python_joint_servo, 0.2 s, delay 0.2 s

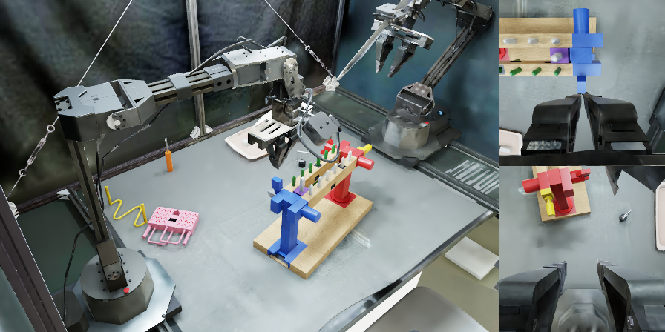R joints -1 -52 28 1 85 0, -2 -293 308, -1 46 -89, 100 0 -1, 28. L joints -11 0 -3 -1 92 67, -64 115 245, -1 -1 -100, -20 98 0, 0. Camera -573 586 755, 63 -49 -60, -62 -79 0
right.servo_j([-0.023, -0.914, 0.492, 0.016, 1.486, -0.003])
right.gripper.move(0.028)
left.servo_j([-0.186, 0.007, -0.048, -0.020, 1.601, 1.171])
left.gripper.move(0.000)

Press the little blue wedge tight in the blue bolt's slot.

right.servo_j([-0.025, -0.879, 0.488, 0.014, 1.487, -0.007])
left.servo_j([-0.191, 0.010, -0.024, -0.013, 1.579, 1.168])
